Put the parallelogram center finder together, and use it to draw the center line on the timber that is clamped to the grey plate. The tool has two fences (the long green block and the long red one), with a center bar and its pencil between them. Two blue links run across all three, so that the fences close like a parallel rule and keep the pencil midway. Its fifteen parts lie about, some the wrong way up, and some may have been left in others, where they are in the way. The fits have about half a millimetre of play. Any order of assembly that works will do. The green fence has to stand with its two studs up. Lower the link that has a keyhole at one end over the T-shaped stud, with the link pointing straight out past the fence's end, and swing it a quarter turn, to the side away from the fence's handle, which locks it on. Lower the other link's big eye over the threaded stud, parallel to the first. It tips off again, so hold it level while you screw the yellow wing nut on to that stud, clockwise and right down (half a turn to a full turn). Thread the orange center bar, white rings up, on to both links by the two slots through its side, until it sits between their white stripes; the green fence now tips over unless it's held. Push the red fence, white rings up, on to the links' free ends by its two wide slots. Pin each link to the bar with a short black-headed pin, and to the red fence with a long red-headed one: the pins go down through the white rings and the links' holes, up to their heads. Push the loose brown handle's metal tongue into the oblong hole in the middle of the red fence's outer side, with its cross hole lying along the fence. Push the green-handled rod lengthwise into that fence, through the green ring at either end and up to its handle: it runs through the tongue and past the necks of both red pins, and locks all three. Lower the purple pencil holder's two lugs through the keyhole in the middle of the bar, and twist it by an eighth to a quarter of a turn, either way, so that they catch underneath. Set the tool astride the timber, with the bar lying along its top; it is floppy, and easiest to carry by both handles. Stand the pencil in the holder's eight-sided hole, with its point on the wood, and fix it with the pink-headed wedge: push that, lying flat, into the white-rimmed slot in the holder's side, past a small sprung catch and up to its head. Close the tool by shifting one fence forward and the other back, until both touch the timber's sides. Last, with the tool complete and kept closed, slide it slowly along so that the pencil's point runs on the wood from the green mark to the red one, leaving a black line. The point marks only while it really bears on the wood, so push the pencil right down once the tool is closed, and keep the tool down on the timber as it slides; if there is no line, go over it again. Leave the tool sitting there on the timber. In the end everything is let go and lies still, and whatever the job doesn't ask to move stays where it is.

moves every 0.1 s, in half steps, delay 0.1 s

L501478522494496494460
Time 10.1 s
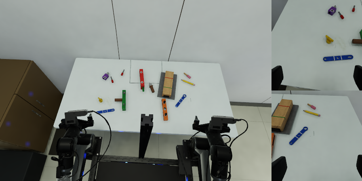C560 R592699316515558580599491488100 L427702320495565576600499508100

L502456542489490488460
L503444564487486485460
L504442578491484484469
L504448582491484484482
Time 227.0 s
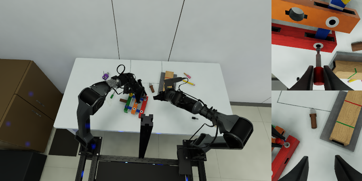C560 R542710359489583555598501520037 L516731364553585495507501600014

L500508502
L500512500
L498512500
L498510500
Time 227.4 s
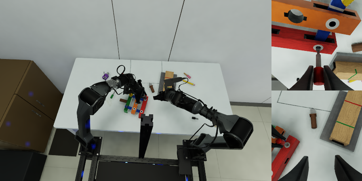C560 R542710359489583555598501520037 L516732364553584496507501600014

L498508500
L500506500
L500506500
L500504500
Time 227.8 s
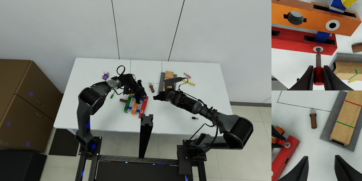C560 R542710359489583555598501520037 L516733364553584496507501600014

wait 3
L498500500
L496500502
L496504500
L496508500
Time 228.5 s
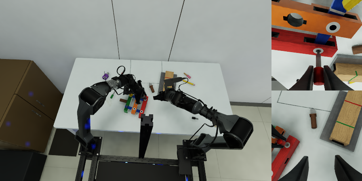C560 R542710359489583555598501520037 L516734364553585496507501600014

L496512500
L496514498
L496510498
L498508498
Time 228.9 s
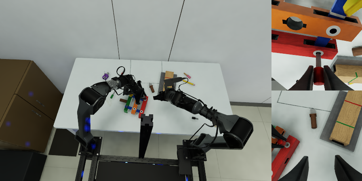C560 R542710359489583555598501520037 L516735364554584496507501600014

L498506498
hold
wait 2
L500506498
L502512498
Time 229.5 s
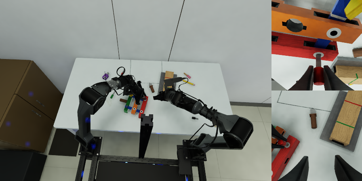C560 R542710359489583555598501520037 L516736364554584496507501600014

L502512498
L500516498
L500516498
L500512498
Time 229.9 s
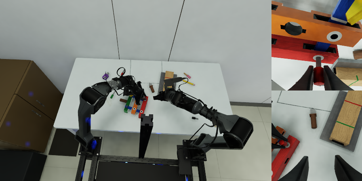C560 R542710359489583555598501520037 L516737364554584496506501600014

L500518498
L500522498
L500522498
L498522498
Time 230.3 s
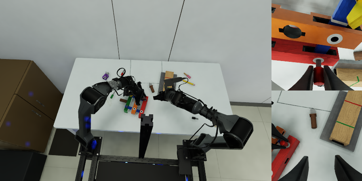C560 R542710359489583555598501520037 L516739364554584496507500600014

L498520498
L498514498
L498508500
L498508500
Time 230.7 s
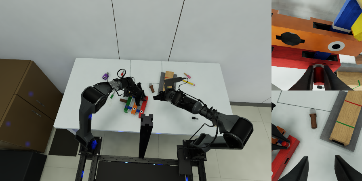C560 R542710359489583555598501520037 L516741364554584496507500600014

L498508498
L498508500
L498508500
L498508498
L498506500
L498506500
L498506500
L500500500
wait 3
L500500500500500500514
L500500500500500500512
L490482502502500500506
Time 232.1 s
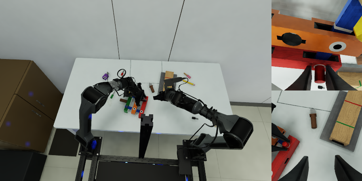C560 R542710359489583555598501520037 L516741364554584495507501600022

L480464507
L470450507508502500500
L466436508514506497500
L468438510526512499500
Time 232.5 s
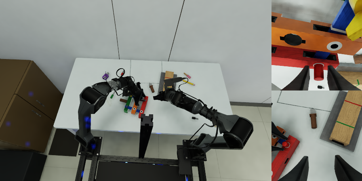C560 R542710359489583555598501520037 L514738365553585497507499600025

L471446511536518500500
L471456519542522502511
L469460530546522504511
L470462538548520506505
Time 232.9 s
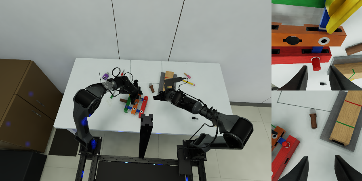C560 R542710359489583555598501520037 L509733366552585505516485598032

L468464542550520508500
L468468544548520508500
L466470546549522510500
L466474548549522512500
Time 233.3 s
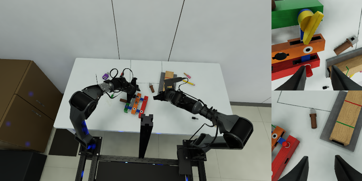C560 R542710359489583555598501520037 L504732371549585518528465589035

L464474550547522514500
L464476552547522516500
L465476554547522516500
L465478554547522518500
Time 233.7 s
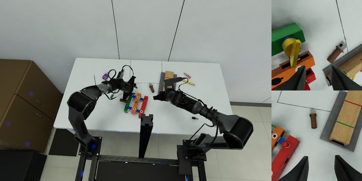C560 R542710359489583555598501520037 L498732377545584531542450576035

L465480556545522518500
L465482556543522520500
L465484556543522522500
L465490556541524524500
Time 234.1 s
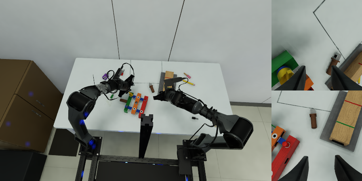C560 R542710359489583555598501520037 L493733385541581542556441559035

L465494556541524524500
L465496556539524526500
L465496556539522526500
L467496556537522526500
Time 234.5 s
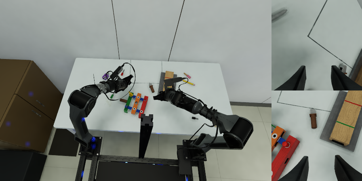C560 R542710359489583555598501520037 L487736392536578552571441539035

L467496556537522528500
L467496556536524530500
L467496554536522532500
L469496554534522532500
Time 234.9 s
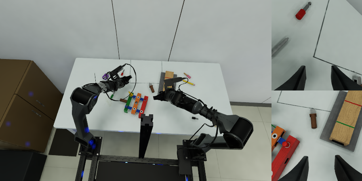C560 R542710359489583555598501520037 L481739400531574560584449520035

L471496553534522532500
L470496551534520532500
L473492553534520532500
L475488553534522530500
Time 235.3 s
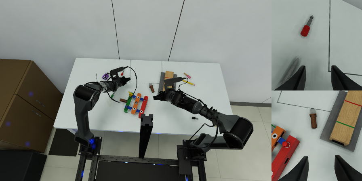C560 R542710359489583555598501520037 L476744406525571566593464503035

L478486549531520527500
L484478543527516521500
L490476539525516519500
L492474534525514517500
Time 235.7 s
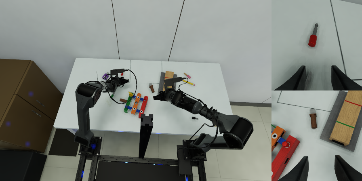C560 R542710359489583555598501520037 L472748410522568570597478490035

L494474534523514515500
L494474532523512515500
L493476530525516519500
L493476530529520523500
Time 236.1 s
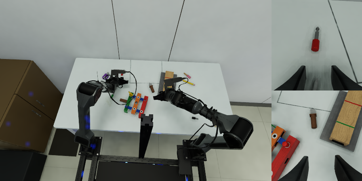C560 R542710359489583555598501520037 L471749413522565573597488481035

L495472526525518519500
L497472520519512511500
L499472514512506503500
L499472512510502500500
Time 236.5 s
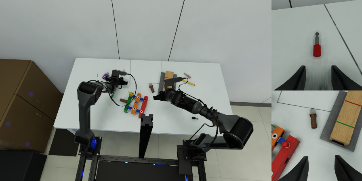C560 R542710359489583555598501520037 L470750415523561576596499472035

L499474512508500500500
L499474512508500500500
L498476510506500500500
L500478510506500498500
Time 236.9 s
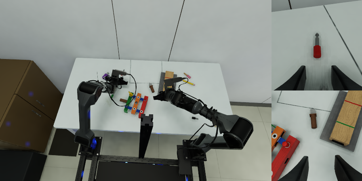C560 R542710359489583555598501520037 L470749416523560577596500471035

L500480508
L502488506
L502492504
L502496502
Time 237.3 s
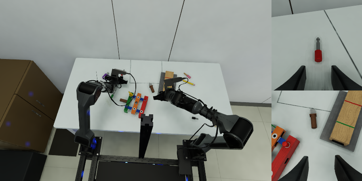C560 R542710359489583555598501520037 L470747417523558578596500471035

hold
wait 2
L507510516
L511520529500502500500
L509524526
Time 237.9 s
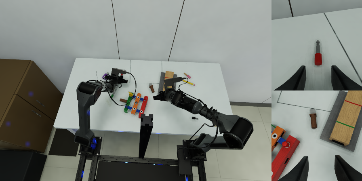C560 R542710359489583555598501520037 L470746419524557579596500471035

L507534522
L505534520
L503532516
L503532512494500502500
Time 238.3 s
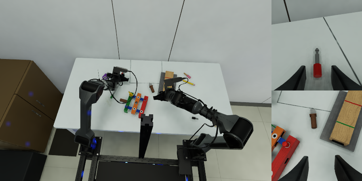C560 R542710359489583555598501520037 L472748424525555580596500470035

L502532508494500502500
L500532506494500502500
L500530506492500502500
L500530508492500502500
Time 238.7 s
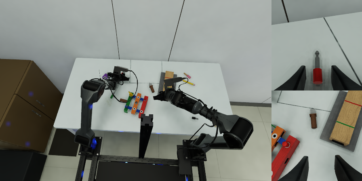C560 R542710359489583555598501520037 L473750426525555580596500470035

L500526502494500502500
L498526500494500502500
L498526500494500502500
L498522500494500502500
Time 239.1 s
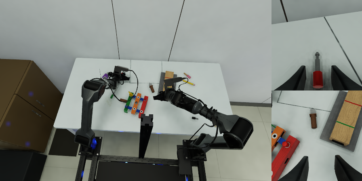C560 R542710359489583555598501520037 L474752428525555580595500470035

L498520496494500502500
L498520494494500502500
L498520494494500502500
L498520494494500502500
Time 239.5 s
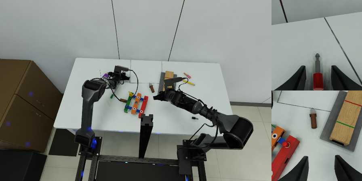C560 R542710359489583555598501520037 L474752429525555580595500470035

L498518494494500502491
L498510496496500502491
L498504498498500502495
hold
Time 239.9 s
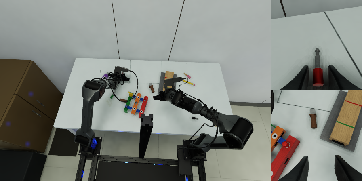C560 R542710359489583555598501520037 L473754428524557578595500470027

hold
hold
L500500500500500500473
L500500500500500498473
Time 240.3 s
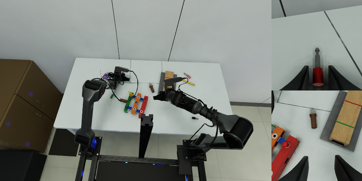C560 R542710359489583555598501520037 L473754428524558578595501470020

L500500500500500498487
L500500500500500500488
L500500500500500500488
hold
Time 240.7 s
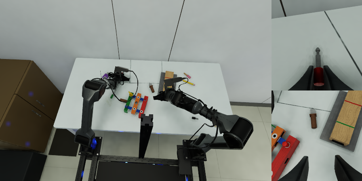C560 R542710359489583555598501520037 L473754428524558578595501470013

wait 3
L502474500
L504446498
L508434490491492488490
L511430479485484477490
L520444461476480469490
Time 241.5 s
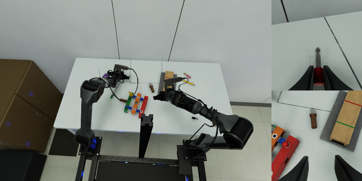C560 R542710359489583555598501520037 L473748427524559577596498472013

L525456447472480467490
L531464434468482467490
L532470426466482466490
L534472420466482466490
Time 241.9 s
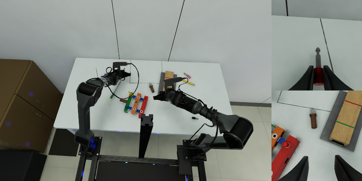C560 R542710359489583555598501520037 L477740420526565571596479484013

L536472416464482468490
L538474414464484470490
L538476412465484472490
L529484433475488479490
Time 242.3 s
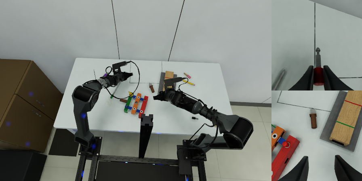C560 R542710359489583555598501520037 L482734408531573561592461499013

L529486433473488481490
L530484426471488481490
L527488435475492485490
L527486431473492485490
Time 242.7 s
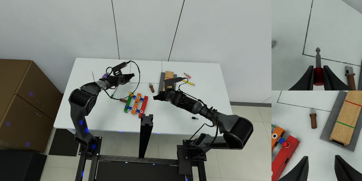C560 R542710359489583555598501520037 L487731397535577553586452514013

L530486422471490485490
L527488433473490487490
L529490429471490485490
L530488422467492486490
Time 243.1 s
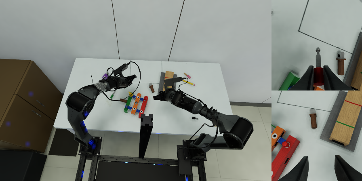C560 R542710359489583555598501520037 L491728388538581544581448526013

L525490433473492487490
L528490427469492487490
L530490420465490486490
L527492433471492489490
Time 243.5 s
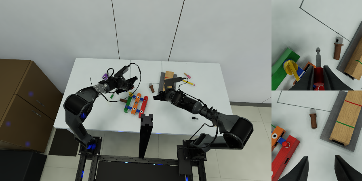C560 R542710359489583555598501520037 L495726378542584534576447538013

L528492427467492490490
L532490420463490490490
L525490437470492491490
L527488435468492492490
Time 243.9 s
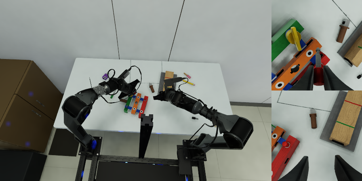C560 R542710359489583555598501520037 L499725367544587521572452551013

L531486430464492492490
L536488420458490494490
L536490418454488496490
L532494422452488498490
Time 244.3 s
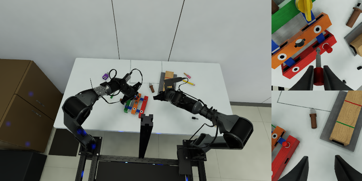C560 R542710359489583555598501520037 L503723357546589506567461563013

L529502429452488502490
L520504449466492502490
L518508455466492504490
L516512459464490506490
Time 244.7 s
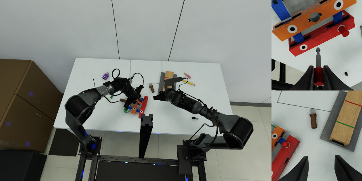C560 R542710359489583555598501520037 L507723349545589491562476575013

L514510463470492505490
L510514467470492505490
L509516476472492505490
L507516480470490507490
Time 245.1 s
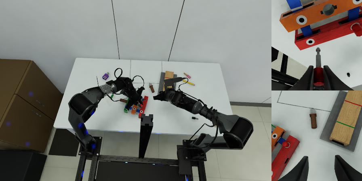C560 R542710359489583555598501520037 L508725345543588481559489580013

L505510484478492505490
L503510488486496503490
L504512490492498500490
L504516492
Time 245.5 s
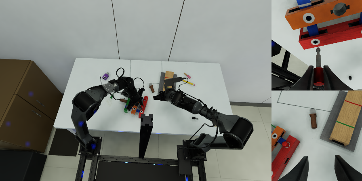C560 R542710359489583555598501520037 L509728344542587474556498583013

L502516492
L502512492
L500508492
L502506492
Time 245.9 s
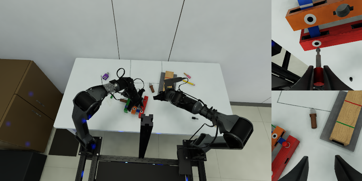C560 R542710359489583555598501520037 L509729343541587473556499583013

L502506492
L502506492
L500506494
L500504496
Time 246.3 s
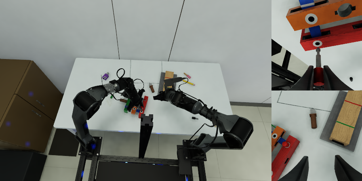C560 R542710359489583555598501520037 L509729343542587473555500583013

hold
hold
hold
L502506500500502500509
L504510500
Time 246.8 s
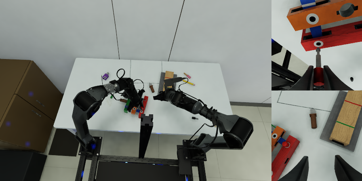C560 R542710359489583555598501520037 L509730343542587472555500583013

L504512500
L502510500
L502510498
L502512498
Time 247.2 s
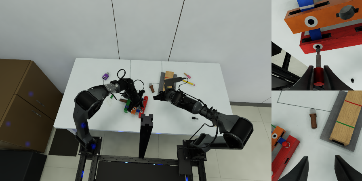C560 R542710359489583555598501520037 L510731343542587472556500583014

L500512498
L500512500
L500510500
L500508500
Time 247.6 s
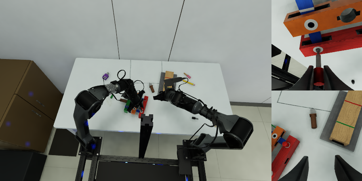C560 R542710359489583555598501520037 L509733343541587472556500583014

hold
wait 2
L500504500
L500508500
L500512500
